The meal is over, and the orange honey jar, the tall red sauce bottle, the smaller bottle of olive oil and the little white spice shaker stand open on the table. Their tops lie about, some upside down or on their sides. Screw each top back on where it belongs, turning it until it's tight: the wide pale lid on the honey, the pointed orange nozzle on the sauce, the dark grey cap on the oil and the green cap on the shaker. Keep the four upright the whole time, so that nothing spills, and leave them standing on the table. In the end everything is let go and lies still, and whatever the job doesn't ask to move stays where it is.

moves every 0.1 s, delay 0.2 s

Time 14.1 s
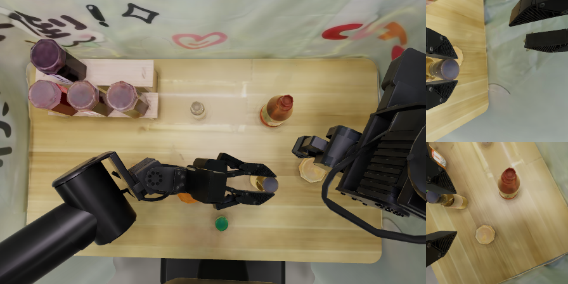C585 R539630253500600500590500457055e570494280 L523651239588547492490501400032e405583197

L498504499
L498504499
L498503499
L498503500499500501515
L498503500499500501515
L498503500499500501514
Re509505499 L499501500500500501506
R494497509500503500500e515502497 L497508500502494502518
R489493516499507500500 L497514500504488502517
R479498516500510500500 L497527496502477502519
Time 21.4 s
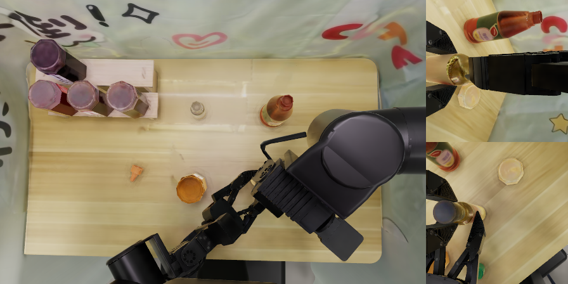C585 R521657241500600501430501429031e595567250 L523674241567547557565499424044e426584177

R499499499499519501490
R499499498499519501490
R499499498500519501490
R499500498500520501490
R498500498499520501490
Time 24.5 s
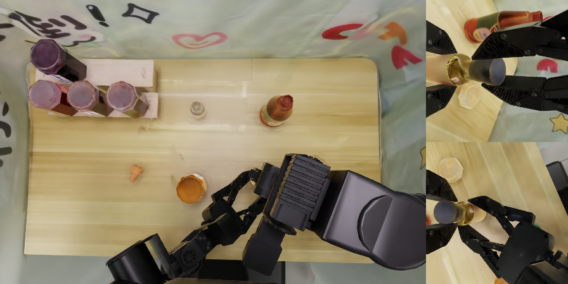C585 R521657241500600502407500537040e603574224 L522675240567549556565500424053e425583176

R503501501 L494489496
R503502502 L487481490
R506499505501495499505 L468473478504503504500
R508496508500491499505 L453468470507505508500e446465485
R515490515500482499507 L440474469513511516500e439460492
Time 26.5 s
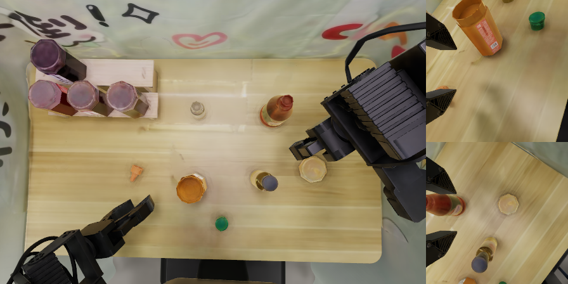C585 R540636263499600499420499440055e611549249 L446675228529588539407535488059e377551191

R513489518502495499500 L483510525504530520500
R511491516502496499500 L487509522502525516500
R509494512501497499500 L493505518502517511500
R507496510 L498502513501511506500
R504498506 L503500505500505502500
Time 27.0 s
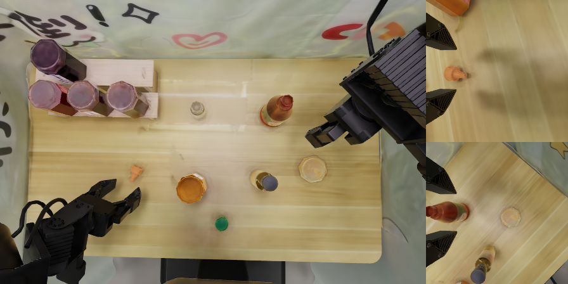C585 R544631269500600499427499432055e611545252 L436681236514594531406502535059e375553200

R503499505 L503499504
R503499504 L504499501
R503499504 L504499501
R503499504 L504499500
R503499504 L503499500
R503499503 L503499500
R503500502 L503499500
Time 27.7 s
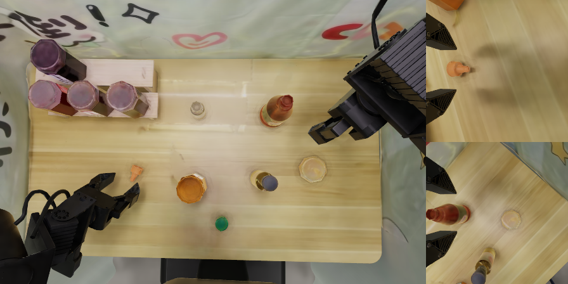C585 R545630270500600499427499432055e611545252 L436681237513594531408500539059e376554201

R502500502 L503499500
R502500502 L503499500
R502500501 L503499500
R501500501
hold
hold
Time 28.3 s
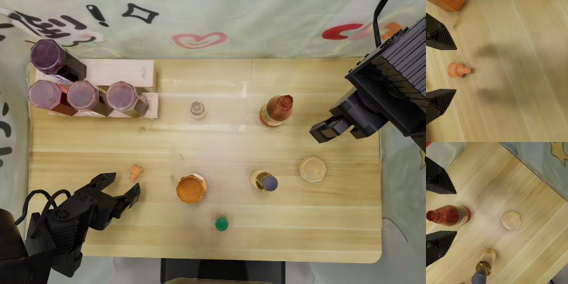C585 R545630270500600500427500432055e611544252 L436681237513594531408500539059e376555201

hold
L501505502
L501510505
L501520509500500500493
L502526512500500500493
L503526511500500500494
L504522510
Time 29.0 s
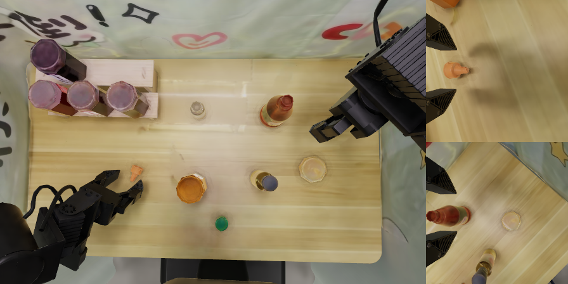C585 R545630271500600500427500432055e611544252 L437688240514594530408500540054e379559201

L502515506500500500491
L501510504500500500491
L500505502500500500460
L500503500500499500460
L499502500500500500465
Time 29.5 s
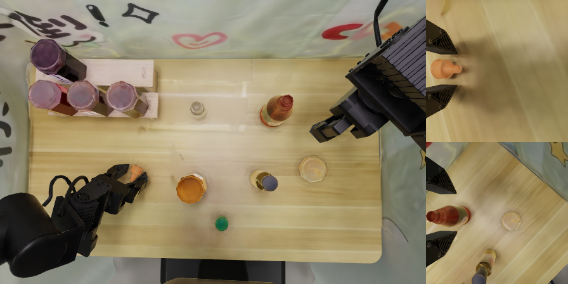C585 R545630271500600500427500432055e611544252 L438694243514594531408500540036e383565201

L499501500500500500472
L499501500500500500472
L499501500500500500472
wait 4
L504492501499496497490
L509483502499492493490
L524475510497483483490
L536473515494475475490
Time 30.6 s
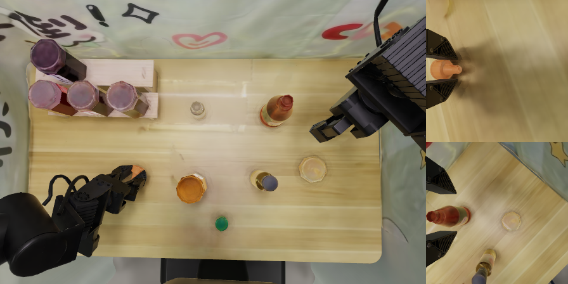C585 R545630271500600500427500432055e611544252 L441691244517594531406505535029e383565200

L541473522493473473490
L542475522491474473490
L544475523488475473490
L544475524486475473490
L544475526485477473490
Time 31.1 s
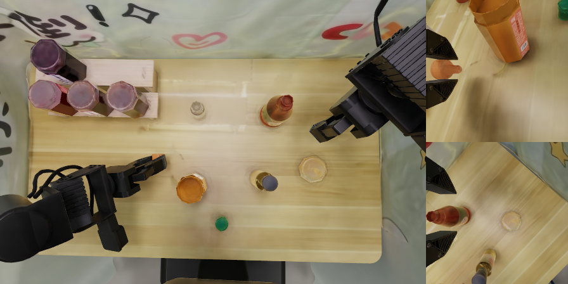C585 R545630271500600500427500432055e611544252 L462678254546583531416552486029e383565198

L543476526484478473490
L544475527481479473490
L545475527479480473490
L545474528478481474490
L546474527477483475490
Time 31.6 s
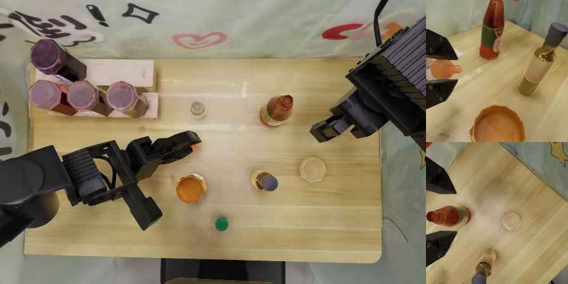C585 R545630271500600500427500432055e611544252 L486664265571563530464570438029e392573199

L548472526475485475490
L550470525473487475490
L552467523472489476490
L553466521471489477490e542521501
L547468517476492481490e538517498
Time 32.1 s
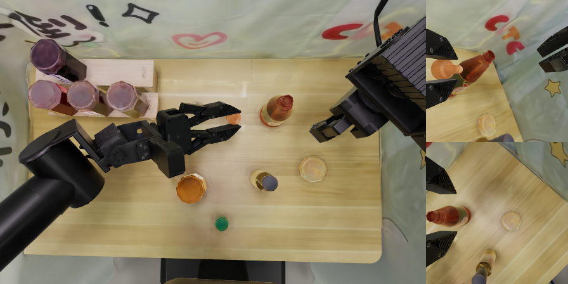C585 R545630271500600500427500432055e611544252 L510649277588540526511536407029e407584201

L541471513480494485490
L527478510486496491490
L518484506492498494490
L507494503496499497490
L502499502
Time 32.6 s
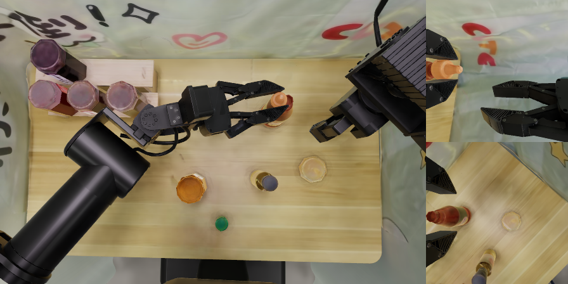C585 R545630271500600500427500432055e611544252 L528637282594526524524501403029e420590202

L499501501
L499502501
L499501501
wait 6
L502503500
L504505501
L506505501
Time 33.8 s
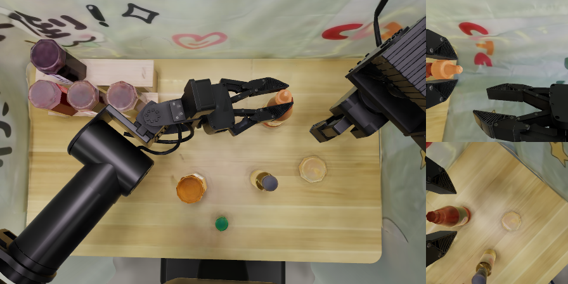C585 R545630271500600500427500432055e611544252 L529637283594525524525500403029e422591202

L506505501
L504504501
L504505500
L505505501e499500507
L505506501e499500508
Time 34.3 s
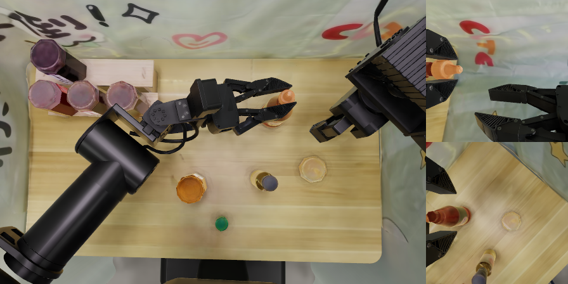C585 R545630271500600500427500432055e611544252 L531639283594525524525499403029e423592204

L504507501
L502505500
L502505500
L501507500
L500507500
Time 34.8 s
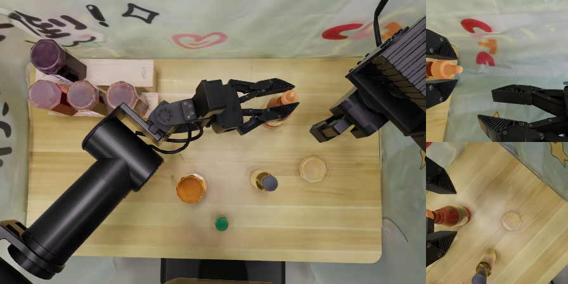C585 R545630271500600500427500432055e611544252 L532641284594525524525499403029e424592206

L500507500e497500506
L501507500e496499507
L500508499
L499508500
L499508500
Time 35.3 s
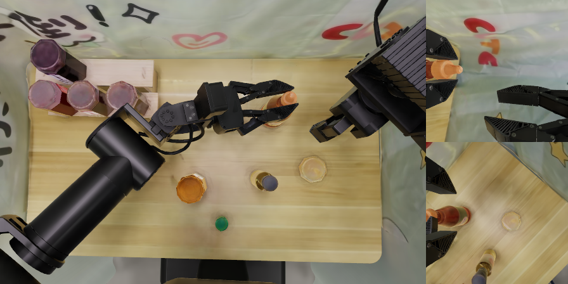C585 R545630271500600500427500432055e611544252 L533644284594525524525500403029e424592208

L501507500
L501504500
L500502500
hold
hold
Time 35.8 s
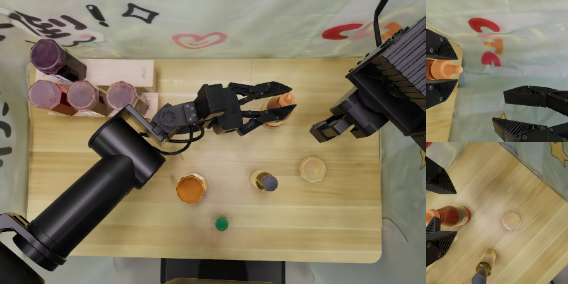C585 R545630271500600500427500432055e611544252 L532647284594525524525499403029e425592209

L500501499500500500517
L500501499500500500517
L500501499500500500515
L500500499500500500506
R497501501500498500500 L497507499500497503523
R493502503500497500500 L494513499500494505522
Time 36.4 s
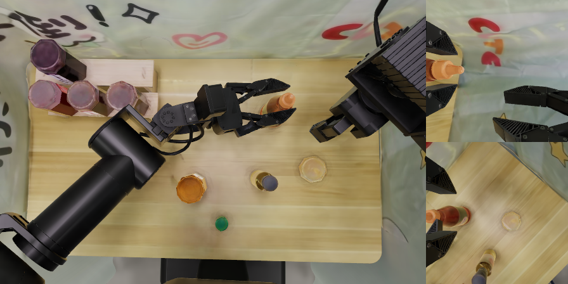C585 R545630271500600500427500432055e610545253 L532647284594525524525499403044e425592209

R485504506500494500500 L491526497498490507529e495498489
R480506509500492500500 L489535496497487509518e498499486
R477507516500492500500 L496540494496488509516
R477507521500493501500 L504539495495488508509
R480505522500495501500 L510533497496490505507
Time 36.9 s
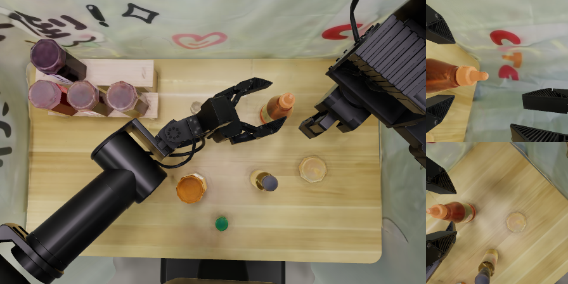C585 R538633275500600500434500425055e604546259 L528660285584538540542502409079e426592205

R483503521500497500500e479496520 L513527497497492503500
R488502516e485492516 L510519498497495502489
R494501511 L508509500498498501487e503501511
R498501505 L503505501500499501460e496501512
R498500501 L501503500501501501460
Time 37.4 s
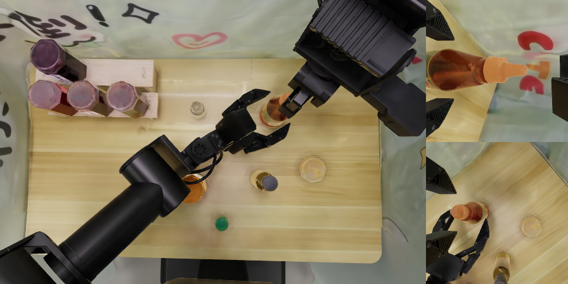C585 R531634283500600500438500422055e595546267 L533672284576545548554499416077e434593204

L500502500500500500460
Re500495503 L499502500500500500460
Re500495503 L499502500500500501460
L499502500500500501460
L499502500
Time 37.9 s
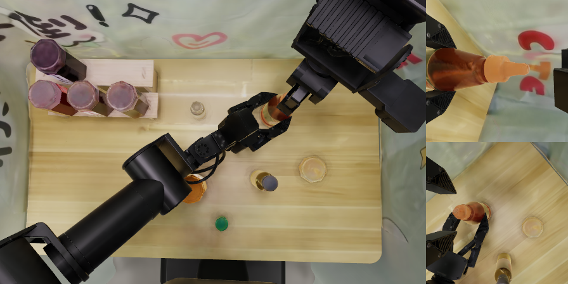C585 R531635284500600500438500422055e594545267 L533672285576544548553500415057e433594207

L498502499
L498502499
L498502500
L498502500
L498502499
L499502499
L499502500
L498502500
L498502499
L499502499
L499502500
L498502500
L498502499
L499502499
L499502500
L498502500
L498502499
L499502499
L499502499
L498502500
R500510501 L498502500
R500520502 L499502499
R500531499 L499502499
R500537498 L498502500
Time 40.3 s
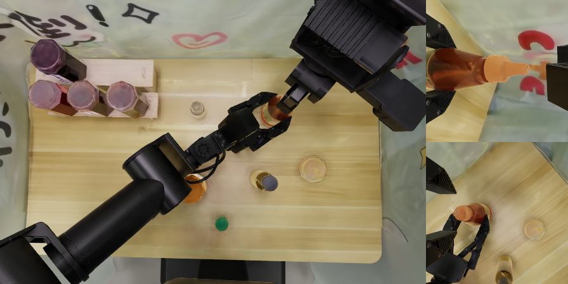C585 R531638285500600501438501421055e593546268 L533672285576545548553500415057e433594207

R499529496498500500487e494508500 L498502500
R499518496499500500487e496501502 L499502499
R502508501500499500460 L499502499
R502503500500500500460 L498502500
R502501500500501499464 L498502500
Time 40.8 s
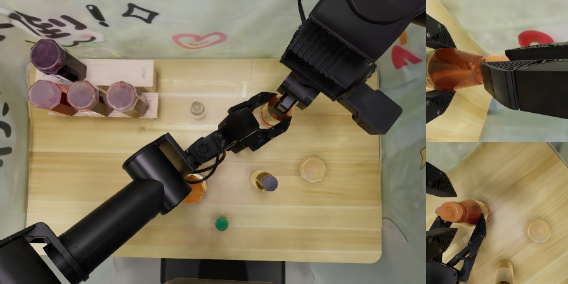C585 R530650284499600500439500421036e591551267 L533672285576545548553500415057e433594207

R501501499500500500471 L499502499
R501501500500500500471 L499502499
R501500499500500500471 L498502500
L498502500
L499502499
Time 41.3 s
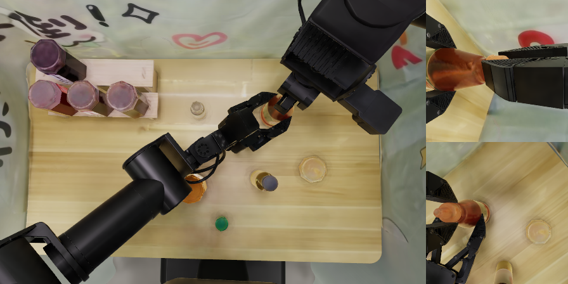C585 R531650284500600501439500421029e592551266 L533672285576545548553500415057e433594207

L499502499
L498502500
L498502500
L499502499
L499502499
L498502500
L498502500
L499502499
L499502499
L498502500
L498502500
L499502499
L499502499
L498502500
L498502500
L499502499
L499502499
L498502500
L498502500
R500500500500510500490 L499502499
R500502500499519500490 L499502499
R500505500499522500490 L498502500
R500505500500521500490 L498502500
R500505500500522500490 L499502500
R501504499500522500490 L499502500
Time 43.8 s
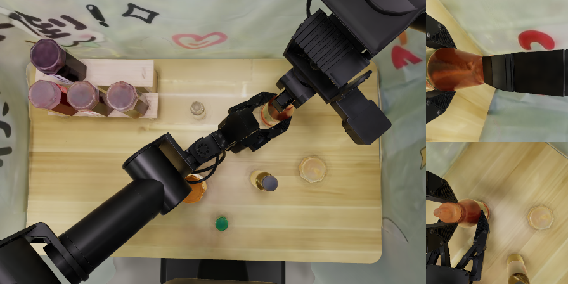C585 R531650284500600500419500442029e594553263 L533672285576545548553500415057e433594207

R500502499500522500490
R500501499500522500490 L499502499
R500502499500521500490 L499502499
R499503499500521500490 L498502499
R499504499500522500490 L498502499
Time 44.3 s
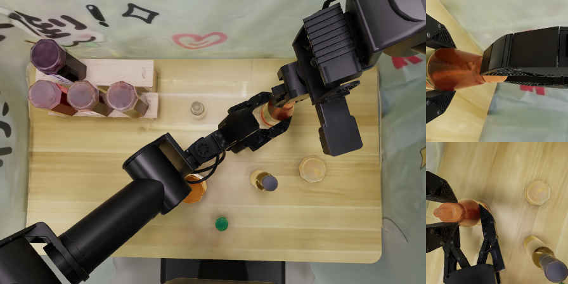C585 R531651285500600500402500478029e599556257 L533672285576545548553500415057e433594207

R499504499500522500490 L499502499
R499503498500521500490 L499502499
R499501498500521501490 L499502499
R499500498500522501490 L499502499
R499500498500522500490 L499502499
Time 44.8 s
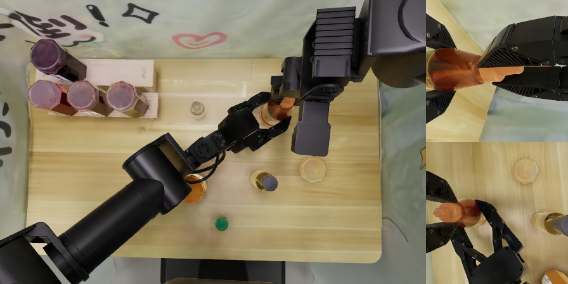C585 R531652285500600500401500517029e602559251 L533672285576545548553500415057e433594207

R498500498500522500490 L499502499
R498499498500522500490 L499502499
R498499499500521501490 L499502499
R498499499500521501490 L499502499
R498500499500521500490e495514487 L499502499
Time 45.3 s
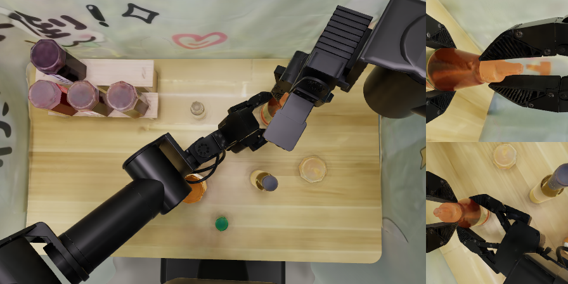C585 R531652285500600500416500555029e603564245 L533672285576545548553500415057e433594207

R497500499500521500490e493515488 L498502499
R497501499500522501490 L498502499
R497500499500522501490 L499502499
R497500499500522501490 L499502499
R497500499500521500490 L499502499
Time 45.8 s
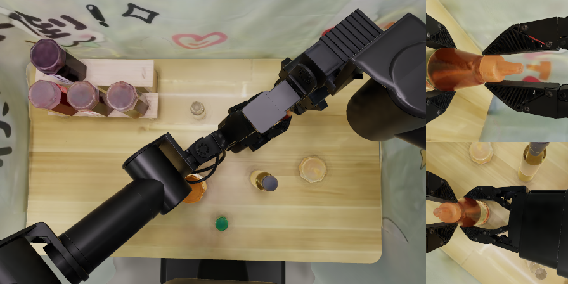C585 R531652285500600500444500583029e601569240 L533672285576545548553500415057e433594207

R497501499500521500490 L499502499
R500500500500500500490 L499502499
R500500500500500500490 L499502499
R501500501500504500490
R499500500500503500490 L499502499
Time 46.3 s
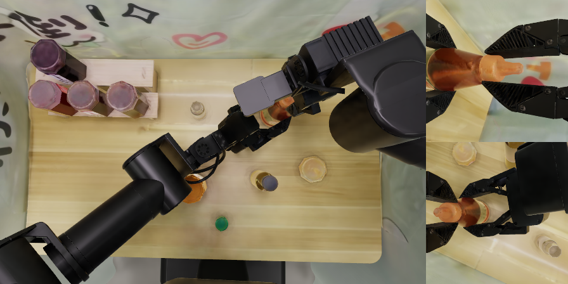C585 R532652284501600500462500592029e598573237 L533672285576545548553500415057e433594207

L499502499
L499502499
R500500500500508501490 L499502499
R499500500500515501490 L499502499
R499500500500518501490 L499502500
R499500500500517501490 L499502500
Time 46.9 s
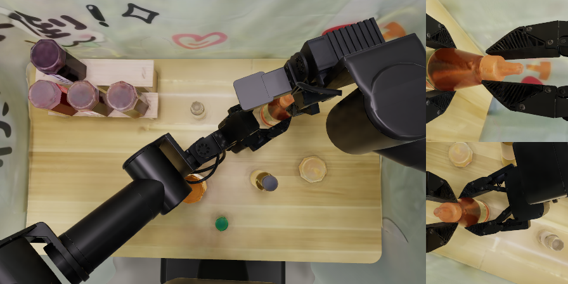C585 R532652284500600500474500596029e597574237 L533672285576545548553500415057e433594207

R499500500500510500490
R499500501500504500490e498499504 L499501500
L499501500
L499501500
hold
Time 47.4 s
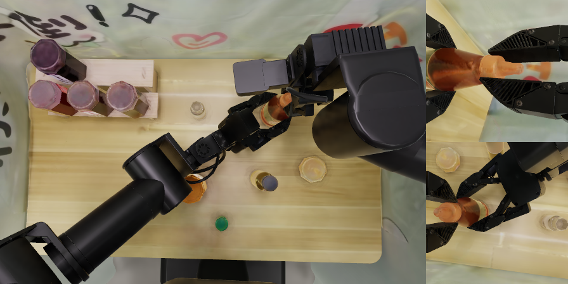C585 R532652284499600500489500599029e594576236 L533672285576545548553500415057e433594207

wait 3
R500500501500508500490
R500500501500516500490
R499500501500519500490 L499501500
R499500501500519500490 L499501500
R499500501500511500490 L499501500
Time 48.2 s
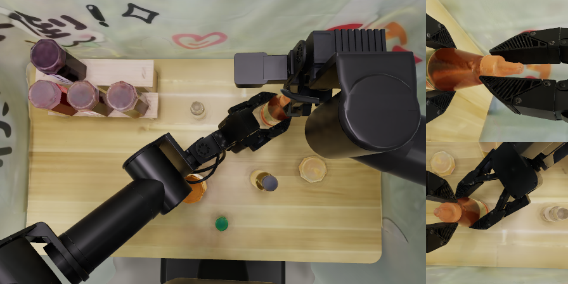C585 R532652284499600499507501600030e592578237 L533672285576545548553500415057e433594207

R498500501501503500490 L499501500
L499501500
hold
hold
hold
